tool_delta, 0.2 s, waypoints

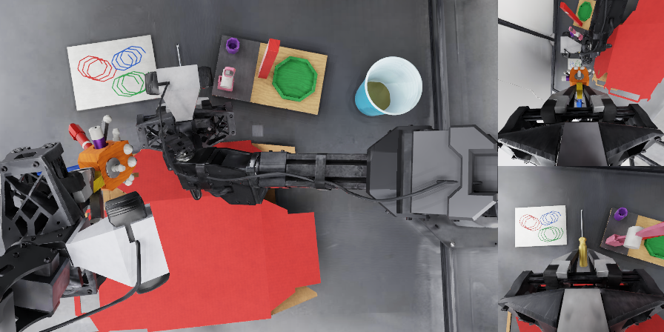R -52 823 157, -9 81 57, 99 0 15, 17. L -139 540 13, 11 86 50, 21 47 -86, 12. Camera 867, 7 100 6, 100 -7 0

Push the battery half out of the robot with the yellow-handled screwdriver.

R508503497499502501483 L496502502501499502488
